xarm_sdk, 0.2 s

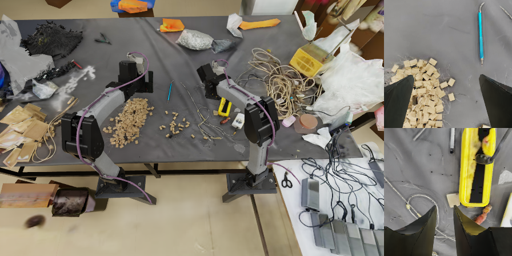R 427 -155 126, 59 -23 -78, -29 -96 7, 21. L 465 212 178, 79 -11 -60, -13 -99 0, 86. Camera -157 -26 897, 46 -1 -89, -3 -100 -1
right.set_servo_cartesian([426.6, -154.5, 126.4, 175.2, -38.8, -13.7])
right.set_gripper_position(206)
left.set_servo_cartesian([465.3, 211.7, 178.4, 179.6, -53.1, -7.3])
left.set_gripper_position(844)

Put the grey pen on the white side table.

right.set_servo_cartesian([464.4, -170.9, 105.2, 172.9, -39.6, -18.7])
right.set_gripper_position(205)
left.set_gripper_position(848)
